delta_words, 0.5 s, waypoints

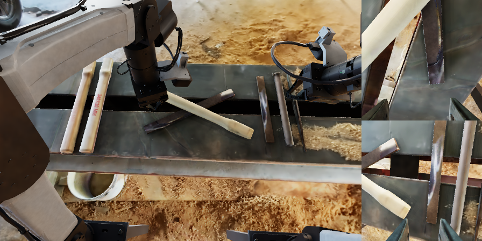R 259 406 266, -28 91 29, 96 28 4, 30. L -86 447 286, -2 100 -1, 33 0 -95, 57. Camera 554, -2 90 44, 100 3 0

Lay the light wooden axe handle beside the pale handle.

R right 0 tipaway 0 close 1 L right 105 down 26 away 24 tipnear 1 cw 46 open 6
